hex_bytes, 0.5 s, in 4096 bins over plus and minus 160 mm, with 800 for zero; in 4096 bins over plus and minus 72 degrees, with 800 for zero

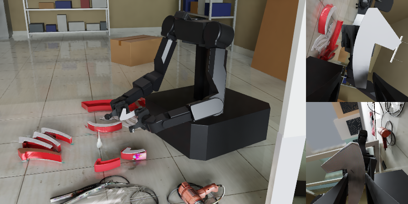R -134 640 1545, 51 -2 -86, 22 97 11, 28. L -83 633 1539, -52 0 86, -31 -93 -18, 54. Base. Camera 892, 0 34 94, 100 0 0

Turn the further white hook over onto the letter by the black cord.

8177F17E27FC80C7F4FFF7F27EF8DB8028027EF84E800800800
